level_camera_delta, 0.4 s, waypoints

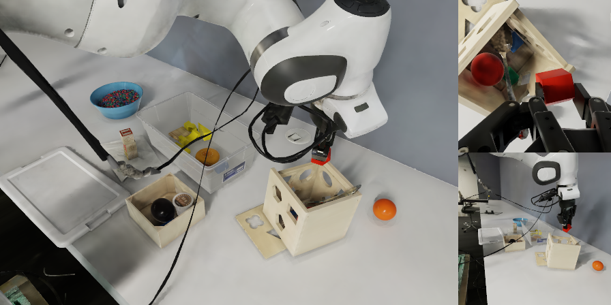R 188 444 538, 11 94 33, 36 -35 86, 36. Camera 661, 0 64 76, 100 1 0

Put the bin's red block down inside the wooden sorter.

R504504496500502498464
